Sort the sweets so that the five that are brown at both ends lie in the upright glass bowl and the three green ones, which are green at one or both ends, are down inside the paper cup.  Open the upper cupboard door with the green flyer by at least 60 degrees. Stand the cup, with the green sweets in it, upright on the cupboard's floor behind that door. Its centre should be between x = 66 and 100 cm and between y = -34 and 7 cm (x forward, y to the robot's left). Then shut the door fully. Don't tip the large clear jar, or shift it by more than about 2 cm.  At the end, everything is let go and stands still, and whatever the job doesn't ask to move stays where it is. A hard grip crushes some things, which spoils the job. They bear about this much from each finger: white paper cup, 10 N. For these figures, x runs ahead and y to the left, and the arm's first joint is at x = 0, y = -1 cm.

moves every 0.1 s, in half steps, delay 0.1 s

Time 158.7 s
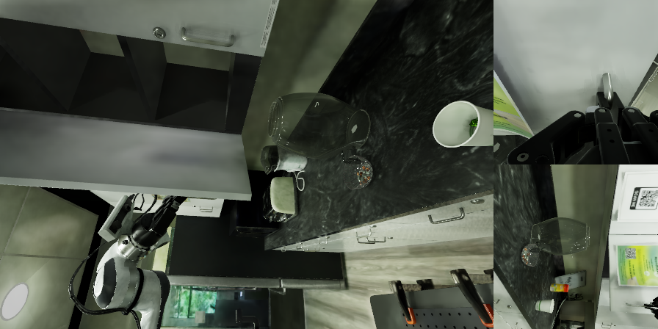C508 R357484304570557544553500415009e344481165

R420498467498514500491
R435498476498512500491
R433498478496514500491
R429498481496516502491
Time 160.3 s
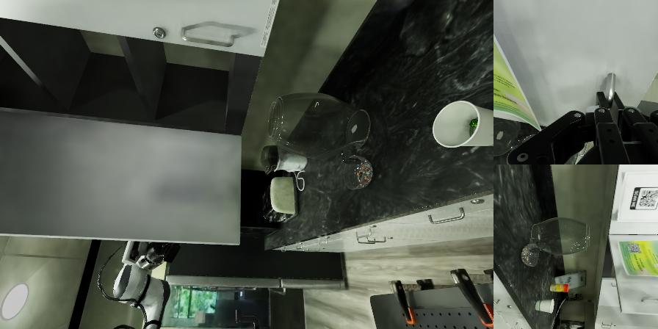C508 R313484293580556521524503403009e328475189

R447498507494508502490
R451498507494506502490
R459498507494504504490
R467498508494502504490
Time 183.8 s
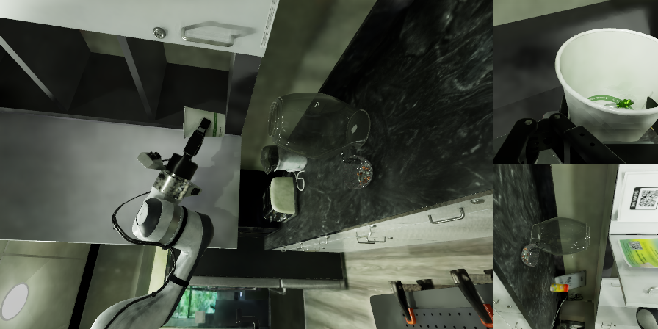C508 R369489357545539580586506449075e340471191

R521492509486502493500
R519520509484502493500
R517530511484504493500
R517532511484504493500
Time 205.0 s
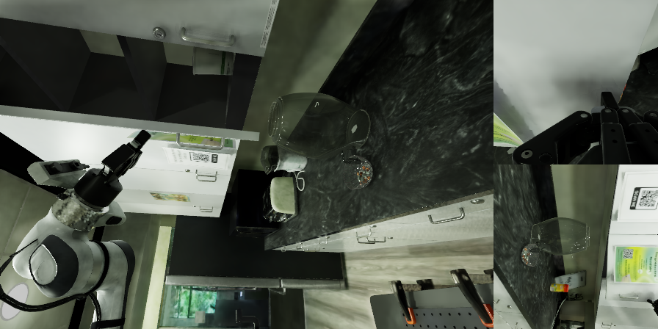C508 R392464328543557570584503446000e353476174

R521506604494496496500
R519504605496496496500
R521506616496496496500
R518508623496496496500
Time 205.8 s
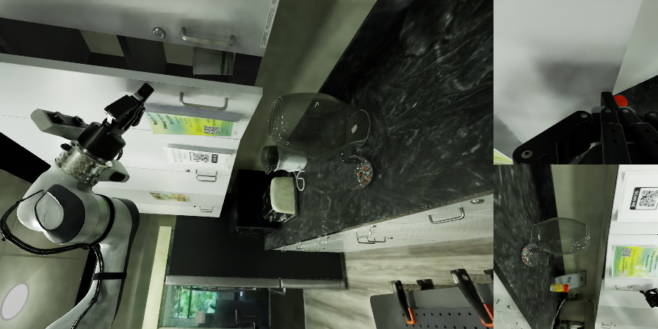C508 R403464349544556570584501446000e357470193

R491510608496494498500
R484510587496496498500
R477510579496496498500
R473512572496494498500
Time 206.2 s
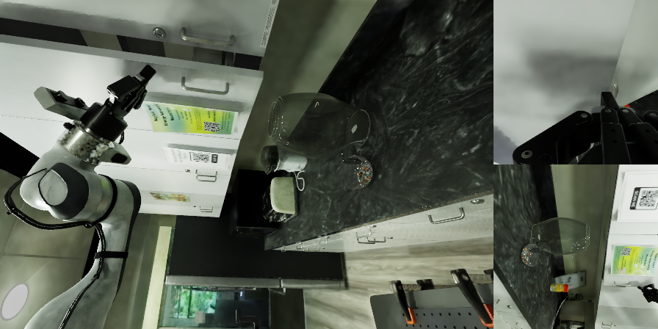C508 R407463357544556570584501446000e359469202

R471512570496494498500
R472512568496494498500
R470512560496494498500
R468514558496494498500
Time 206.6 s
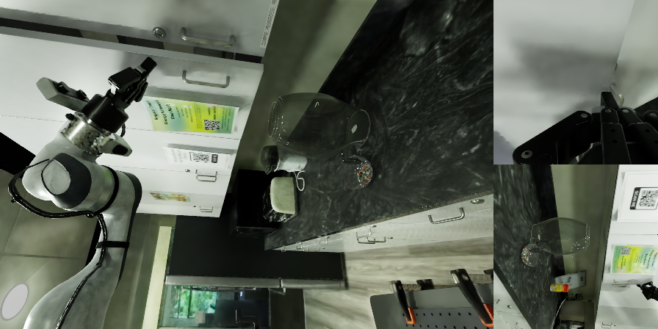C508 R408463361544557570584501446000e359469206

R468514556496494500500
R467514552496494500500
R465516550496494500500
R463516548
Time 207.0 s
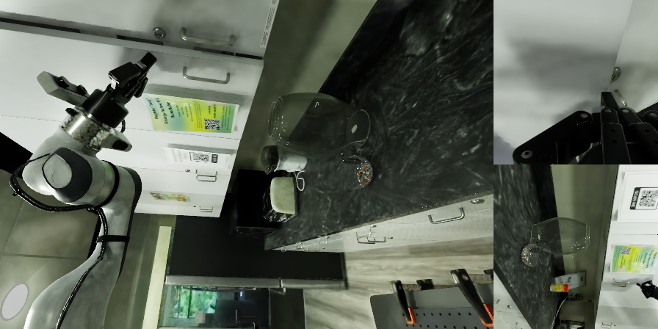C508 R408463363544557570584501446000e359469209

R463518546496496498500
R463518546496496498500
R463518546496496498500
R463518546496496498500
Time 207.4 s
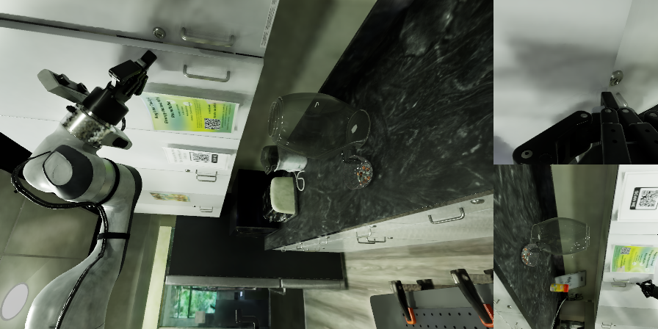C508 R409463365544557570584501446000e359469210

R463518546496494498500
R463518546496494500500e508502535
R461518544498494500500
R461518542
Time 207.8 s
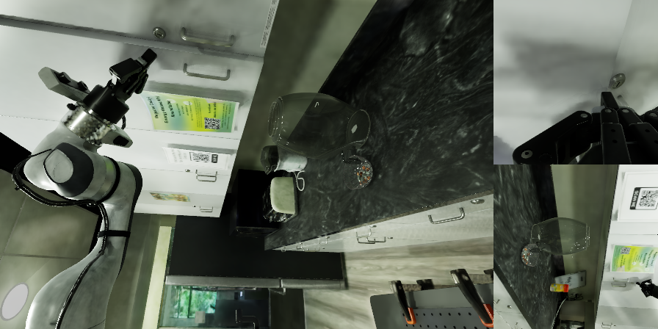C508 R409463366543557570585502447000e359469211

R462518538496496496500
R462518538496496496500
R462518536496498496500
R466516532
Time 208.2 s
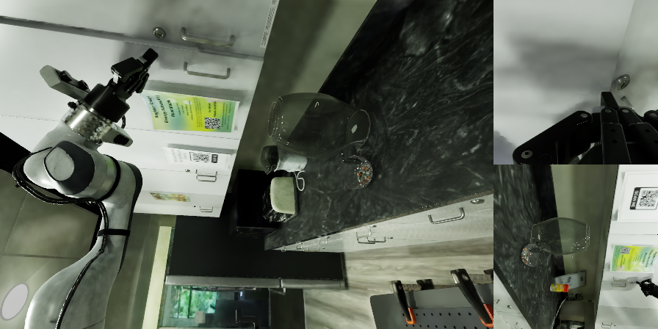C508 R407464368542557571585501448000e360469212

R479510523
R489504513
R494502508
R496502504
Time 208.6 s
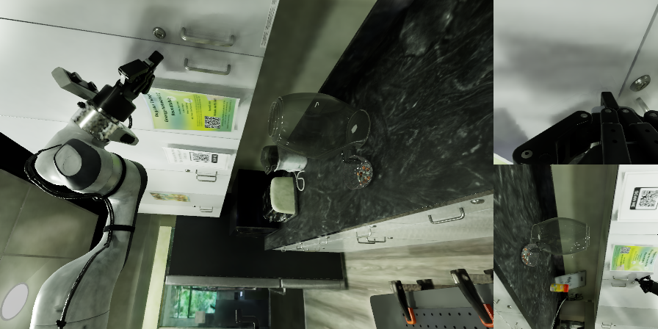C508 R404465370542557570586500449000e360469214

R493498486500502500540
R492496465500502500540
R487494447500500502540
R482496437500500504540
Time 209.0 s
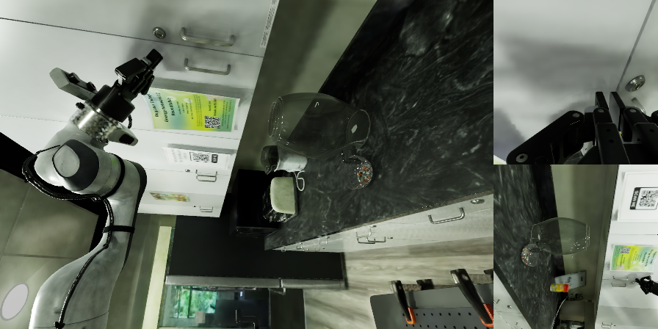C508 R405463369544556570585498448020e360469212

R479502428500500504540
R479510428498500504540
R480516437498500504540
R480518443498500504539
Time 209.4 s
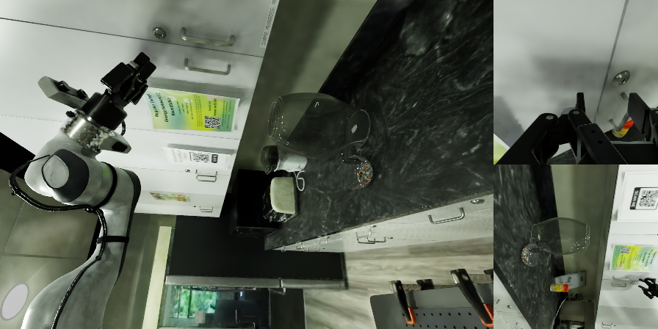C508 R405460363544556571585499448058e361469207

R481520449496500504530
R483518453496500504520
R483518455496500504511e517506453
R483516455e517506453
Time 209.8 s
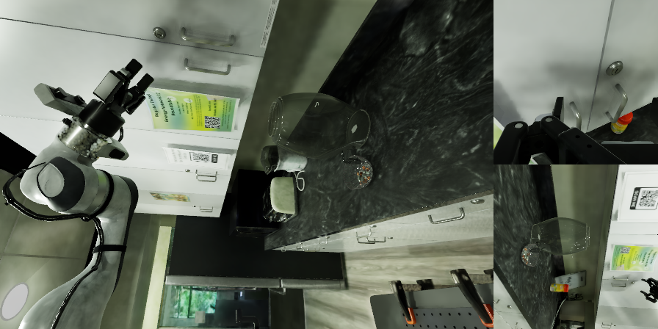C508 R404460359544556570585499448087e362470203

R483516455
R487518459
R490518465
R490520471
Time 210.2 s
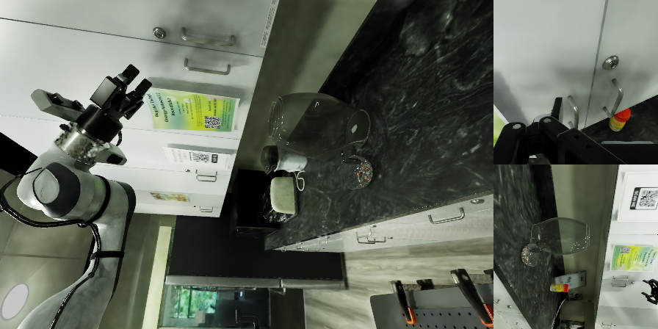C508 R403460356544556570585499448087e363470201

R490520475
R489520477
R489518477
R491514479
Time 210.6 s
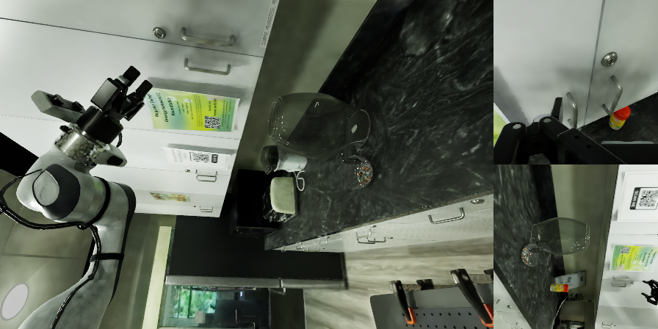C508 R403461355543557570585499448087e363470200

R493508484
R495504490
R496502498
hold
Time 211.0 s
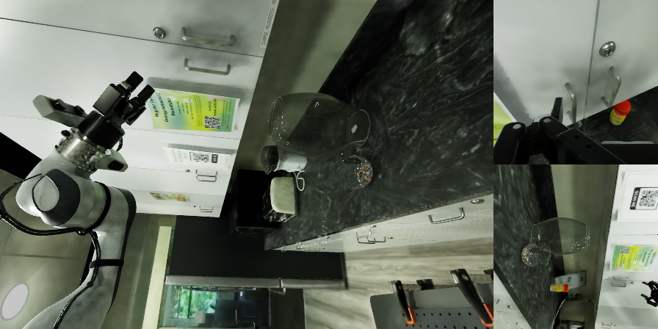C508 R402462353542558570585500448087e364470197

R498500504
R500498504
R502498504
R504498504
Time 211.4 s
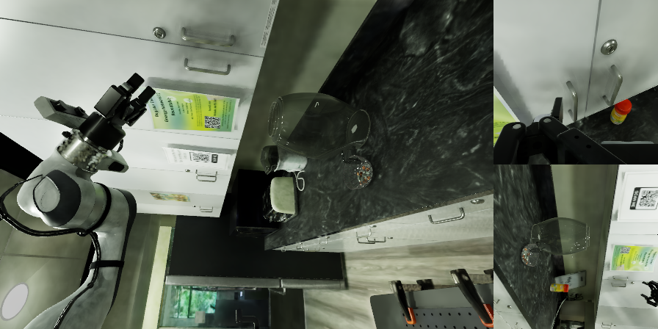C508 R402463353542558570586500448087e364470197

R504498504
R504498504
R504498504
R504498504
R504496502
R504496502
R504494502
R504494502
R502494502
R500496502
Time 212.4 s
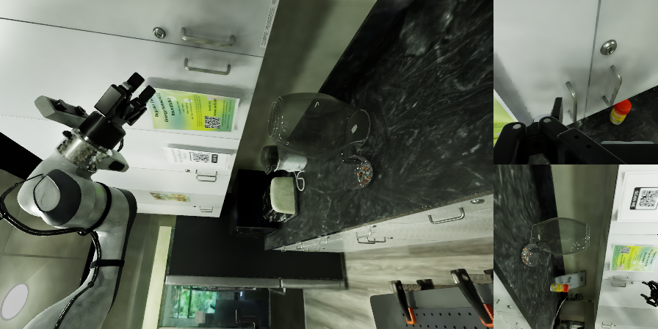C508 R402463353543558570585500448087e364470197

hold
hold
hold
hold
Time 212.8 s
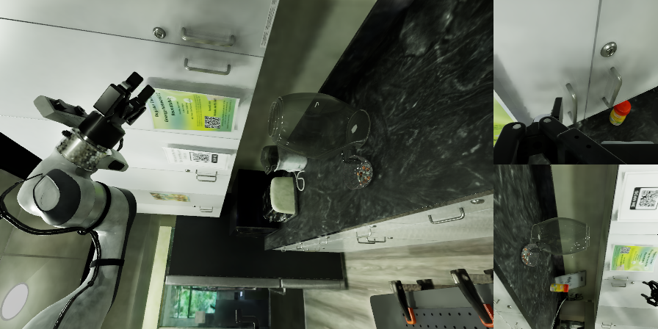C508 R402462353543558570585500448087e364470198

hold
hold
hold
hold
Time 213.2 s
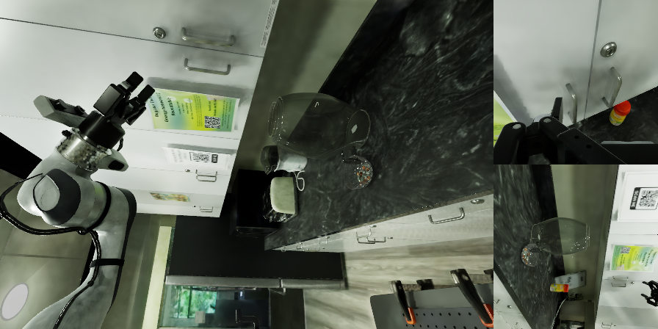C508 R402462353543558570585500448087e364470198

hold
hold
hold
hold
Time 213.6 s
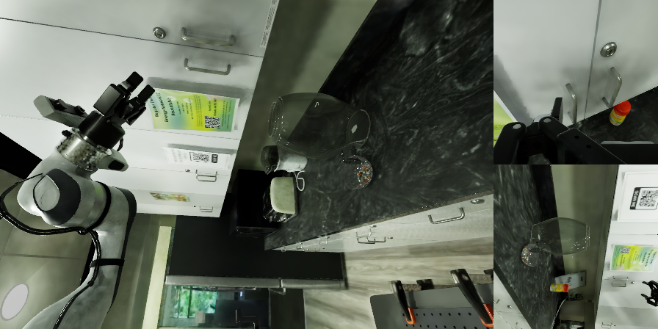C508 R402462353543558570585500448087e364470198

hold
hold
hold
hold
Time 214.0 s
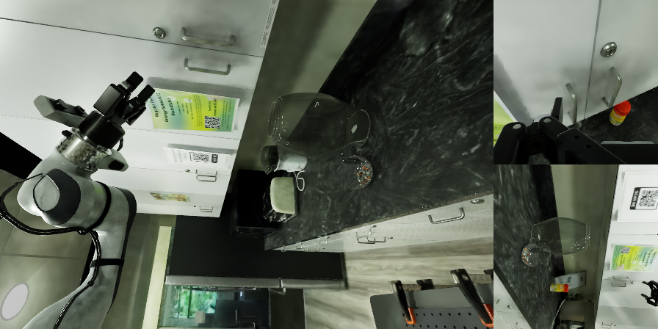C508 R402462353543558570585500448087e364470198

done
